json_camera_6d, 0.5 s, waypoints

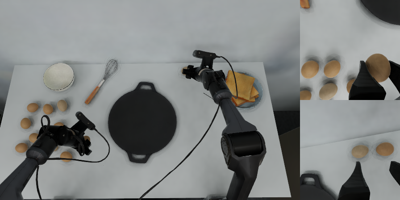R 196 -119 993, -8 -22 97, 98 15 11, 57. L -257 162 910, 14 27 95, 74 62 -28, 41. Camera 985, -1 -36 -93
{"right": {"position": [0.196, -0.119, 0.993], "rotation": [0.172, -0.963, -0.208, 0.982, 0.151, 0.111], "gripper": 0.057}, "left": {"position": [-0.257, 0.162, 0.910], "rotation": [0.662, -0.740, 0.114, 0.737, 0.616, -0.278], "gripper": 0.041}}

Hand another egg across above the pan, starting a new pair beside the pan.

{"right": {"position": [0.093, -0.044, 0.910], "rotation": [0.662, -0.681, 0.312, 0.621, 0.732, 0.279], "gripper": 0.061}, "left": {"position": [-0.189, 0.119, 0.896], "rotation": [0.238, -0.971, 0.009, 0.856, 0.206, -0.473], "gripper": 0.036}}
